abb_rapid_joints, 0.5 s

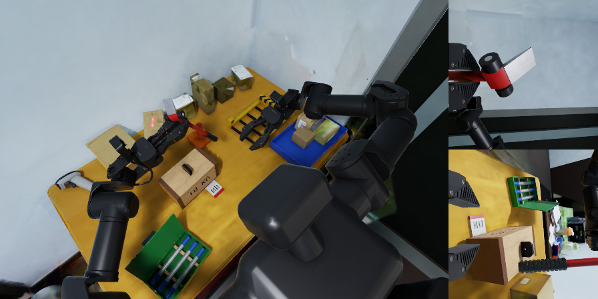R joints -35 -89 59 -97 -60 -16 66, 386 -276 190, 7 88 -47, 99 -10 -4, 54. L joints -58 38 -59 -90 72 -4 -47, 478 -65 415, -1 -97 24, -100 1 1, 14. Camera 21 188 1002, 41 -38 -83, -68 -73 0
T_ROB_R: MoveAbsJ [-34.7,-88.8,59.5,-97.1,-60.2,-16.3,66.0], vmax, fine, tool0;
T_ROB_R: g_MoveTo 53.7;
T_ROB_L: MoveAbsJ [-57.6,37.8,-59.2,-90.3,72.1,-3.6,-47.1], vmax, fine, tool0;
T_ROB_L: g_MoveTo 14.2;

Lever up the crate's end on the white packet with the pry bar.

T_ROB_R: MoveAbsJ [-41.0,-75.9,55.5,-86.5,-61.6,-11.4,74.4], vmax, fine, tool0;
T_ROB_R: g_MoveTo 55.0;
T_ROB_L: g_MoveTo 0.0;
